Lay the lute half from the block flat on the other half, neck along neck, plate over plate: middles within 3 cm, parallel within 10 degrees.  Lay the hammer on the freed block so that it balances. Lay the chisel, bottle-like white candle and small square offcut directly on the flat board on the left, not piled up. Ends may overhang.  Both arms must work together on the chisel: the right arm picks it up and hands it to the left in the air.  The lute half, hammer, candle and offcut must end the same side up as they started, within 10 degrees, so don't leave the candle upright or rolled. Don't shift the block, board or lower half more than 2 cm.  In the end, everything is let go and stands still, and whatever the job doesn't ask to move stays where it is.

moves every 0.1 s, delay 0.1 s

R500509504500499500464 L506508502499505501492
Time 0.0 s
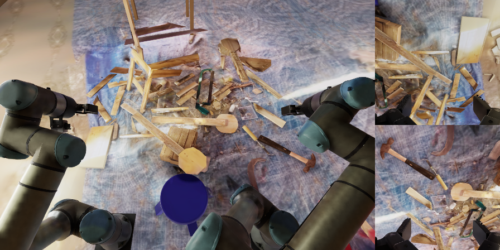C556 R605660371503588548400502501087 L400658377502587550400502500087

R500517507499497500464 L513515504499511503492
R501533514499495500465 L525529508498521506493
R502541518498494500480 L531536509497527507500
R502553523498492500495 L537545511496532509500
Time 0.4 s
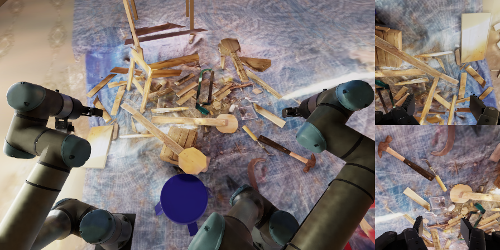C556 R605667374501588547400502498054 L405665379506588548401497516079

R501556525497491499500 L539547512496533509500
R501560525497490499500 L541550513497535509500
R501560525497491500500 L541549513496535509500
R502560525498491500500 L541549512496535509500
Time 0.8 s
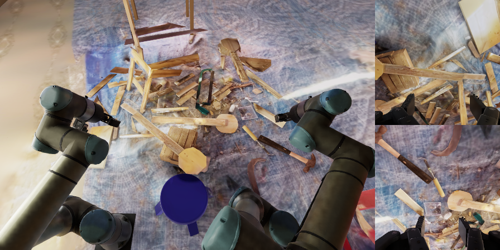C556 R606687383497590544401503487052 L419681383514591539417489555079

R501560526498491500500 L541549512496535510500
R501560526498491500500 L540550512496535509500
R501561526497491500500 L541549512496535509500
R501560526497491500500 L540549512496534509500
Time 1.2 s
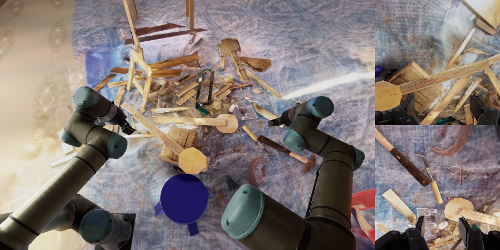C556 R607709392492591541403502476052 L433699387518594528450484585079

R500560526497490499500 L540549511497535509500
R501560525497491500500 L540549511497535510500
R501561525497491500500 L540549511496535509500
R501560525497491500500 L541548513496535510500
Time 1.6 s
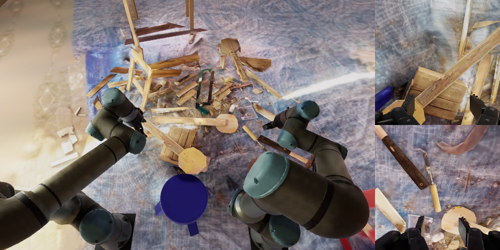C556 R607730401488592536406501465052 L448717391516597516493485599079

R501560526498490499500 L540549513496535509500
R501559526498491499500 L541548513497535509500
R501560525498491500500 L539548513496535509500
R498554523498493500500 L537550512497532509500
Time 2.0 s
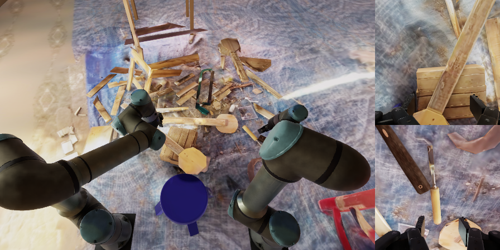C556 R607752410484594532411501454052 L462734396509599505537492593079

R497549521499495500500 L533554511497529508500
R494542519 L523554507498520505500
R494539517500498500500 L515550505498514503500
R494529512 L506538502500505502500
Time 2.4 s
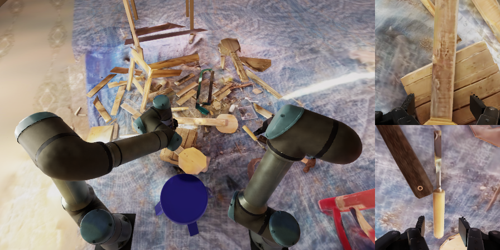C556 R606769417482594530414500449052 L473753399501600500565499576079

R496522509 L503530501
R498510505 L500515500
R499505503 L500507500
hold
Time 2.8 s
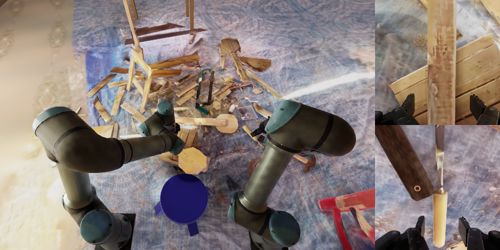C556 R605776420482594529414500448052 L474762399500600500567500574079

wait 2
R499508503 L500509500
R498517506 L500518501
R497523507500499500500 L500524501
R498523506 L500523501
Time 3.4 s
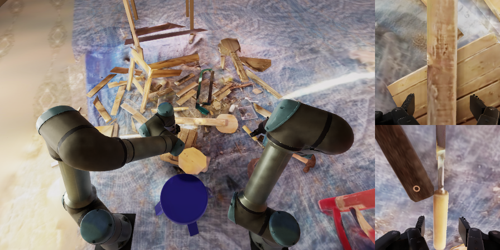C556 R604780421482594529415500448052 L474766400500600500567500574079

R499519503 L500519500
R499516501 L499517500
R500510500 L499511500
R500506500 L499507500
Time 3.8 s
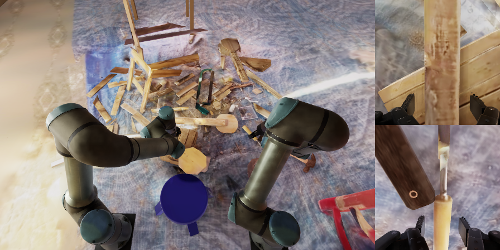C556 R604787422482594529415500447052 L474773400500600500567500574079

R500503500 L500503500
hold
R500501501500500500460 L499501500499500500460
R500500501500500500460 L499500500500500500460
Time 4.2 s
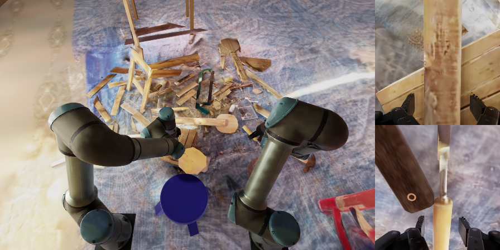C556 R604788422482594529415500447051 L474774400500600500567500574079

R500499500500500500460 L500499500500500500460
R500499499500500500463 L500498500500500500460
R500499499500500500474 L501498500500500500460
R500499500500500500474 L500498500500500500460
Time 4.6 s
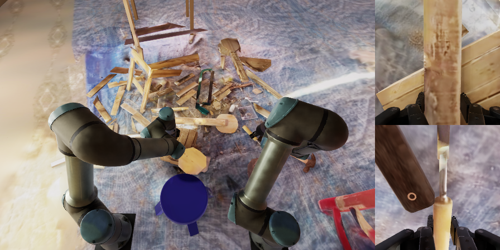C556 R604788423482594529415500447026 L474774400499600500568500574052

R500499500500500500474 L501498501500500499460
hold
hold
hold
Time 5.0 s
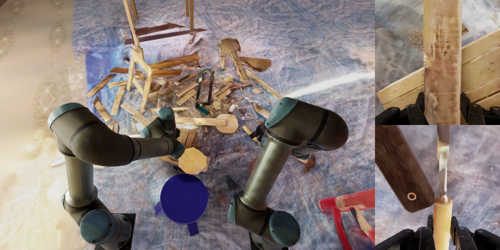C556 R604787423482594529415500447026 L474774400500600500568500574052

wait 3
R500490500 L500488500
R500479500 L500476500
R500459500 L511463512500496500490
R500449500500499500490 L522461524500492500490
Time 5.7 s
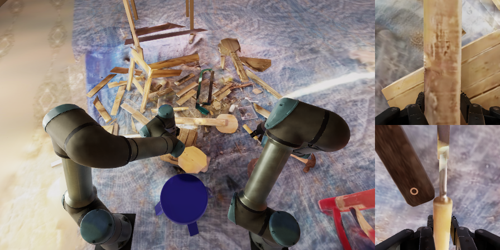C556 R604783422482594529415500447026 L474768400500600500567500574049

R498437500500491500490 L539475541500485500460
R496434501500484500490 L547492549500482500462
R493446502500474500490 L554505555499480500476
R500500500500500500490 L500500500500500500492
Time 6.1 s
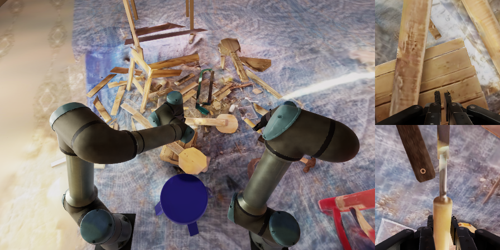C556 R603761422478594526422499437026 L488760415501600500553499585004

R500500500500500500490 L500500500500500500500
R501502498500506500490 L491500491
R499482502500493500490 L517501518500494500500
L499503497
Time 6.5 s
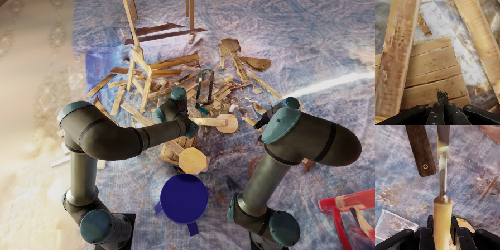C556 R602759422477594525425500434026 L490759418501600501550499586000

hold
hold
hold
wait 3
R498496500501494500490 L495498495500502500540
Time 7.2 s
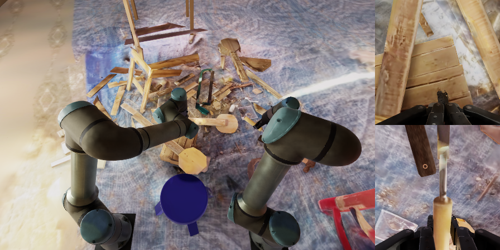C556 R602759422477594525425499434026 L490759417500600500550500587000

R496491501501488500490 L491495490500504500540
R492484500501477500490 L482495481500507500540
R491480501501471499490 L477497475500509500540
R488478500501464499490 L472499470500511500540
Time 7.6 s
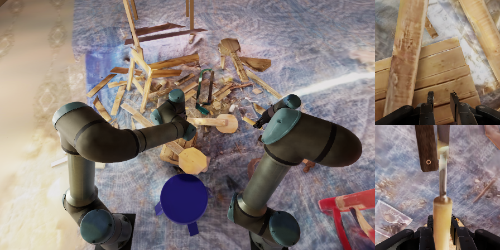C556 R601756422473594521438500421026 L486759413500600500555500584033

R488478500500463500490 L472499470500511500540
R489480499500464500490 L475503473500510500527
R490482499500468500490 L477508476500508500515
R492489498500476500490 L485513486501505500500
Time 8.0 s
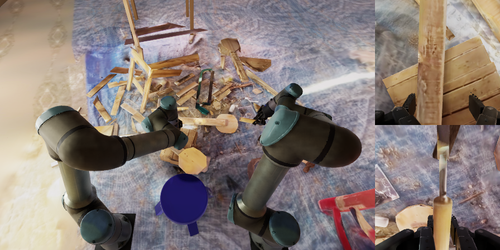C556 R597748422466594508478500402026 L477759402500600499565500576078

R494491499500483500490 L492514494
R497496499500492500490 L498509500
R499498499500497500490 L499505499
hold
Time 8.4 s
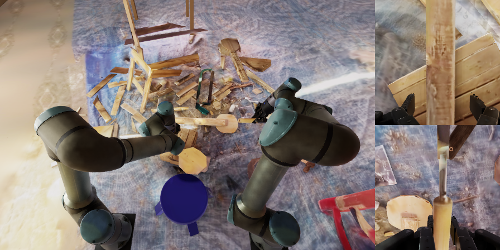C556 R595745422466594502498501400026 L474763400500600500567500574079

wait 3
L500508500
L500517500
L500523500
L500522500
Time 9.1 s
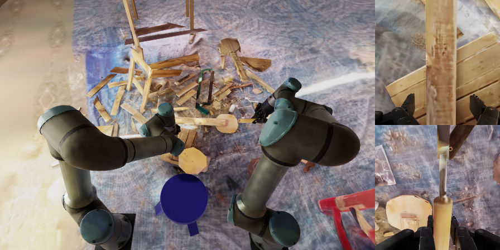C556 R595745422465594501497500400026 L474767400500600500568500574079

L500519500
L500516500
L500510500
L500506500
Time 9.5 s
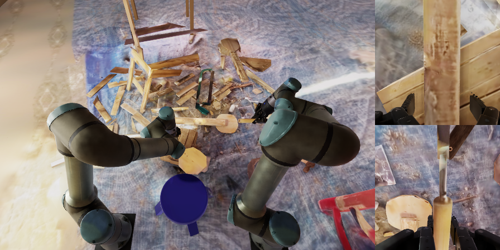C556 R595745422465594501497500400026 L474773400500600500568500574079

L500503499
L500502499
L500501500500500500460
L500500500500500500460
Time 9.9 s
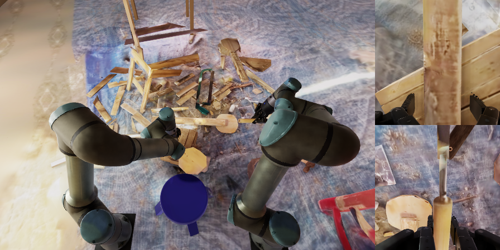C556 R595745422465594501497500400026 L474774400500600500568500574079

L500499500500500500460
L500498500500500500460
L500498500500500500460
L500498501500500500460
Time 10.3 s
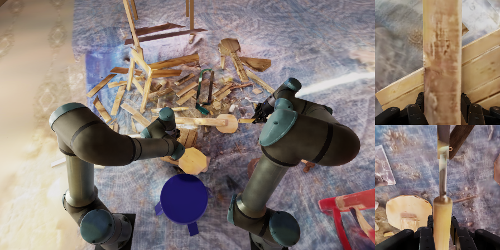C556 R595745422465594501497500400026 L474774399500600500568500574052

L500498501500500500460
L500498501
hold
hold
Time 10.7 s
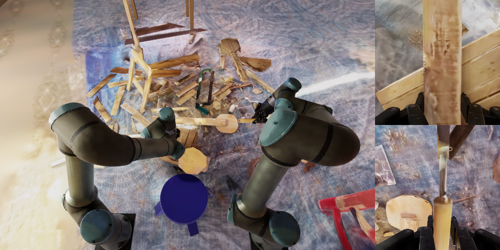C556 R595745422465594501497500400026 L474774400500600500568500574052

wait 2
L500487500
L500475500
L512462512500496499490
L522460524500492499490
L540474542500485499490
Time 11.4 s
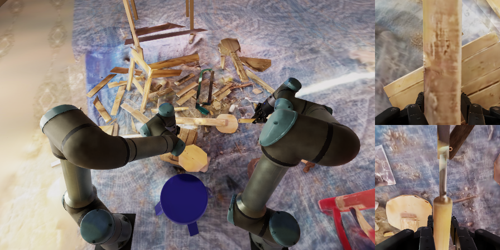C556 R595745422465594501497500400026 L476765402500600500566500575052

L547491550499482500490
L554505556499479500490
L554505555499480499490
L554505555500480499490
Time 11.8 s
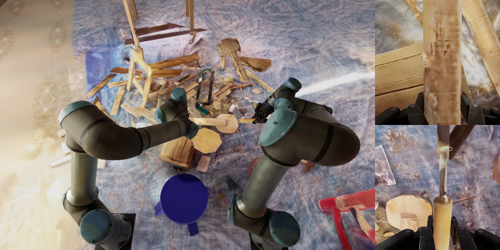C556 R595745422465594501497500400026 L493760420501600500548500588052

L554506555499480499490
L553507555499479500490
L554508555499479500490
L543523544499484500490
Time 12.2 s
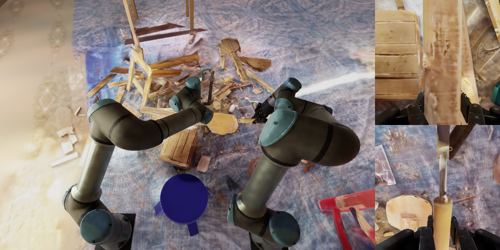C556 R595745422465594501497500400026 L512761440502600500524500597052

L534537533500488500490
L516541515499494500490
L509532508500497500490
L501518499
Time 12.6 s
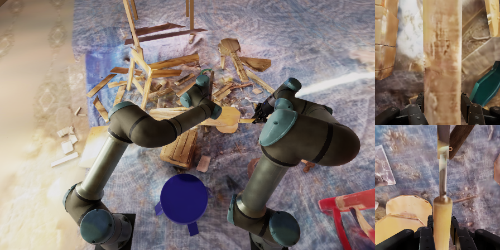C556 R595745422465594501497500400026 L523772451502600500510500600052

L500509500
L500504499
L500502499
L500502499
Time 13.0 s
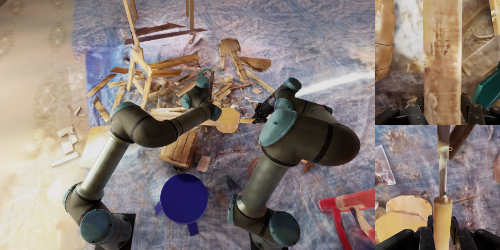C556 R595745422465594501497500400026 L523774451502600500510500600052

L500502499
hold
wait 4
L500509500
L500517500
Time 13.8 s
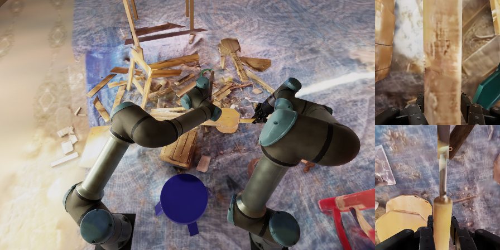C556 R595745422465594501497500400026 L523775451502600500510500600052

L500521501
L500518500
L500514500
L500511500
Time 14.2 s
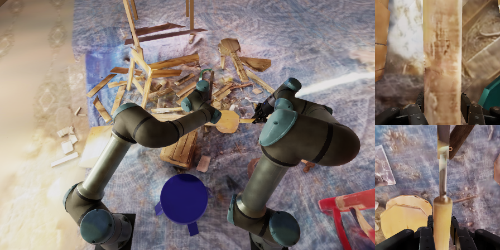C556 R595745422465594501497500400026 L523781452502600500510500600052

L499508500
L499506500
L499503500
hold
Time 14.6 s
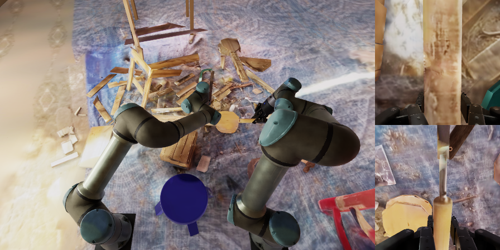C556 R595745422465594501497500400026 L523784452502600500510500600052

L499501500500499500523
L500500500500499500523
L500500500500499500523
L500500500500500500517
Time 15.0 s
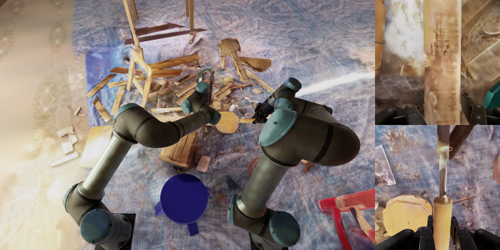C556 R595745422465594501497500400026 L523784452502600500509500600071

L500500500500500500505
hold
hold
R489501502 L500492500
R478501503 L500484500
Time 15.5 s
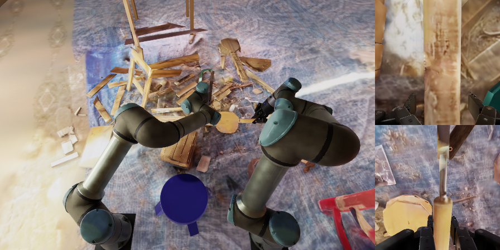C556 R595745422465594501497500400026 L523784451502600500509500600075

R457502505 L499470500
R446503506 L500461501
R434503508 L494452498500500497500
R431504508 L488448495500499495500
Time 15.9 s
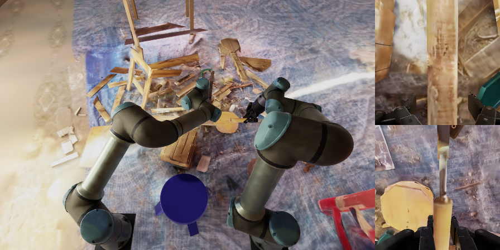C556 R580746424466594501497501400026 L523775451502600500509500600075

R428505508 L475450489500499492475
R427505508 L468455486500498490475
R428504509 L461461482500498488476
R427505509 L460463481500498487492
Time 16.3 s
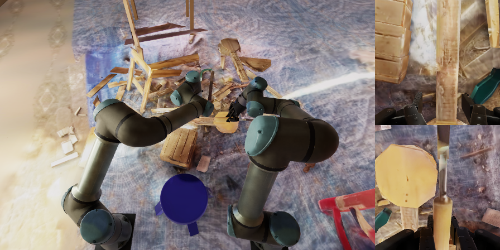C556 R555747427466594501497501400026 L514759447512599499508500600055

R428505509 L458466481500498487500
R427505509 L458466481499498487500
R428504509 L459467482499498487500
R428504509 L461467482500498487500
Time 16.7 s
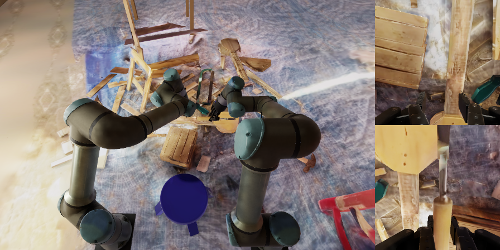C556 R529748430466594501497501400026 L499747440527596499505500600050

R435505508 L467472485500498489500
R442505507 L472476487500498491500
R459504505 L481483492500499494500
R470503504 L485487494500499495500
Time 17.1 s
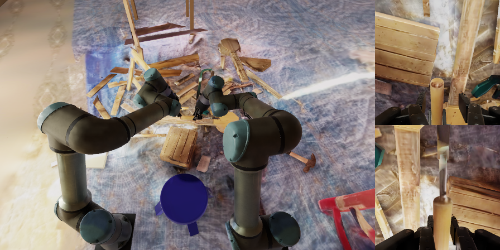C556 R506749433465594501497501400026 L487738435540592499502500600050

R487502502 L493493497
R494502501 L497496499
hold
hold
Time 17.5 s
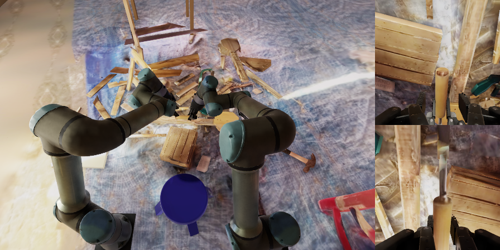C556 R501750433465594501497501400026 L484736434543591499502500600050

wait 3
L505510500
L510522501
L515533500
L515534500500501501500
L512528499
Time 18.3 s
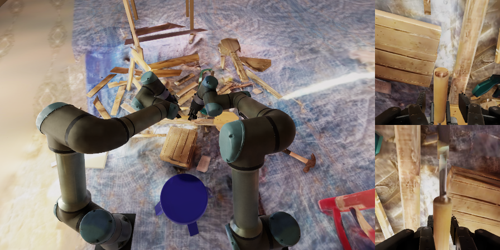C556 R501750433466594501497501400026 L488742434543590499502500600050

L510523499
L505514499
L502510499
L499505499
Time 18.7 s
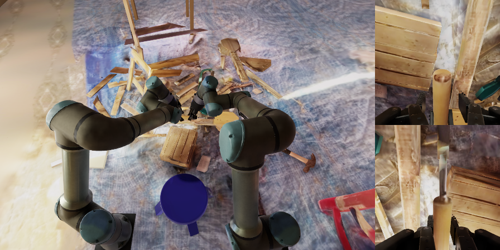C556 R501750433466594501497501400026 L491749434542591499503499600050

L499505499
L499503499499500500460
L499503499499500500460
L499502499499500500460
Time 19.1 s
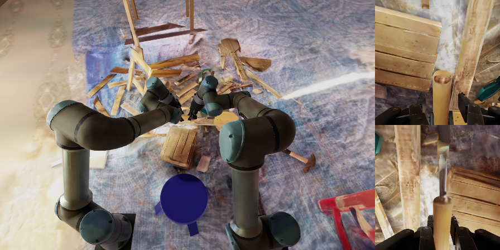C556 R501750433466594501497501400026 L491749434543591499503500600041

L500502500500500500466
L500502500500500500474
L500502500500500500474
L499502500500500501474
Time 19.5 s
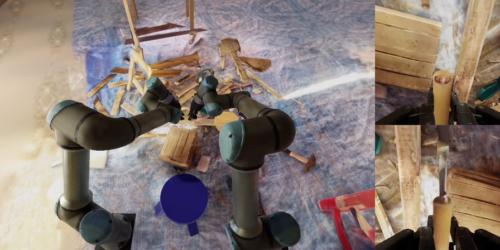C556 R501750434466594501497501400026 L492750434543590499503500600026

hold
hold
hold
hold
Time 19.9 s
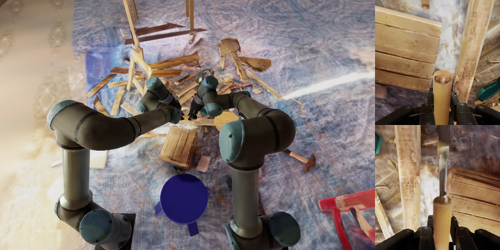C556 R501750434466594501497501400026 L492750434542591499503500600026

hold
R500499500500500500524
R500499500500500500524
R500499500500500500524
R500499501500500500517
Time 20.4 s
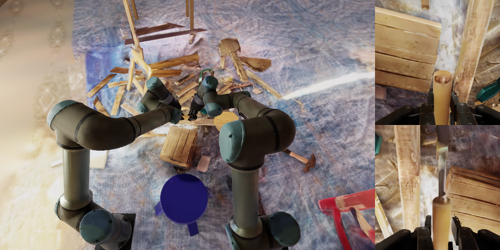C556 R501750433466594501497500400038 L491750434542591499503500600026

R503491501500500500506 L487500499
R506483501 L474500500
R515473503500498499500 L451499499500498499490
R521469507500496499500 L438498499
